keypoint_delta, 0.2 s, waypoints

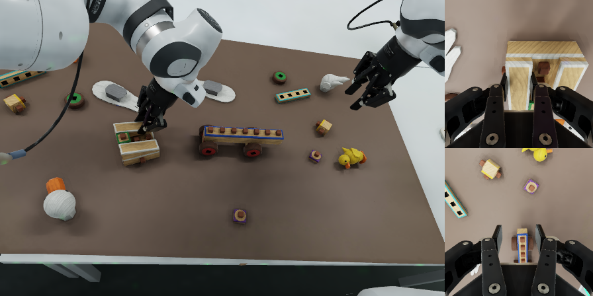R 406 483 480, -18 98 -1, 2 -1 -100, 47. L -113 662 464, -44 88 -19, 40 0 -92, 31. Camera 714, 14 84 53, 99 -16 0

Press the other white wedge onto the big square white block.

R500500500 L501512500489500528514500470
